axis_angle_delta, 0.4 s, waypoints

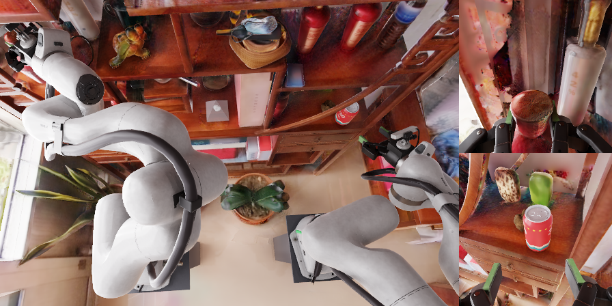R 339 -530 140, 83 30 -47, 35 -94 0, 83. L 549 560 483, 64 75 -20, 76 -65 0, 43. Camera -38 1 1122, 32 -1 -95, -6 -100 -1

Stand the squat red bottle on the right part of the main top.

right position: -0.1 0.0 -0.1; rotation: 0.61 -0.45 -0.65 0.4; gripper: 8.2
left position: 0.0 -0.2 2.1; rotation: 0.38 -0.90 0.20 0.2; gripper: 0.4
